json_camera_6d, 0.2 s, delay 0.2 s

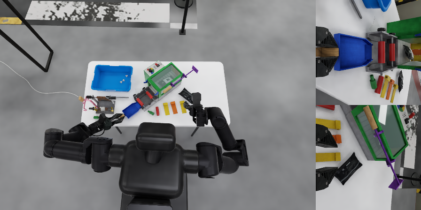R 218 -15 1147, -9 -32 94, 99 -13 5, 41. L -282 91 1315, 66 -31 68, 63 72 -28, 18. Camera 1294, 0 -36 -93
{"right": {"position": [0.218, -0.015, 1.147], "rotation": [-0.103, -0.939, -0.327, 0.991, -0.127, 0.053], "gripper": 0.041}, "left": {"position": [-0.282, 0.091, 1.315], "rotation": [0.406, -0.618, -0.674, 0.634, 0.721, -0.280], "gripper": 0.018}}

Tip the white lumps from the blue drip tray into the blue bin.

{"right": {"position": [0.218, -0.015, 1.146], "rotation": [-0.103, -0.940, -0.327, 0.990, -0.127, 0.054], "gripper": 0.040}, "left": {"position": [-0.223, 0.048, 1.333], "rotation": [0.400, -0.613, -0.681, 0.632, 0.723, -0.279], "gripper": 0.000}}
